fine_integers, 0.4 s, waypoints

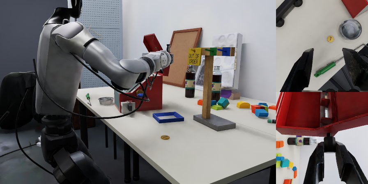R 411 -35 225, 76 65 0, 0 0 100, 17. L 207 330 152, 42 -39 -82, -65 -76 2, 48. Camera -95 -803 259, 42 89 -19, 91 -42 -1
41142,-3453,22514,7874,17073,17066,1701,20737,32957,15208,26242,-9643,8099,4757

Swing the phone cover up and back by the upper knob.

42837,-3915,21453,8124,17090,17017,1284,20731,32953,15192,26228,-9641,8108,4838
